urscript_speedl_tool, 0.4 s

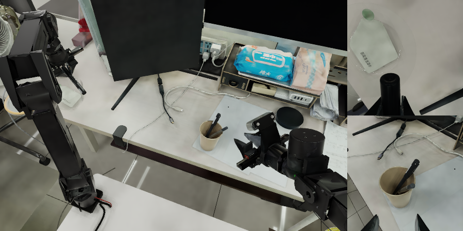R 189 551 354, -47 46 75, 85 4 52, 34. L -381 573 648, -7 96 27, 74 -13 66, 15. Camera 726, 0 78 62, 100 0 0

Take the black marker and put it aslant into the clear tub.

speedl(in_tool([-0.001, 0.007, -0.003, 0.00, 0.00, -0.02]), a=5) # right
rq_move(158) # right
speedl(in_tool([0.104, -0.056, 0.045, 0.31, 0.15, -0.44]), a=5) # left
rq_move(255) # left
